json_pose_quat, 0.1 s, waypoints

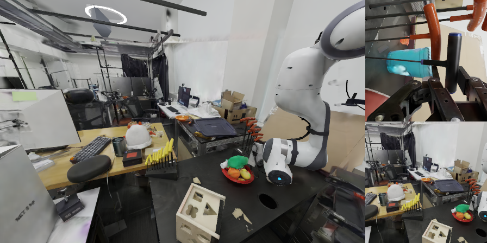R 434 -293 155, 28 -95 -16, 0 -17 99, 27. Camera 325 529 564, 71 -61 -35, -65 -76 1
{"arm": {"position": [0.434, -0.293, 0.155], "rotation": [0.637, 0.757, 0.092, 0.108], "gripper": 0.027}}

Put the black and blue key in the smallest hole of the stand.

{"arm": {"position": [0.432, -0.295, 0.157], "rotation": [0.638, 0.757, 0.091, 0.106], "gripper": 0.026}}
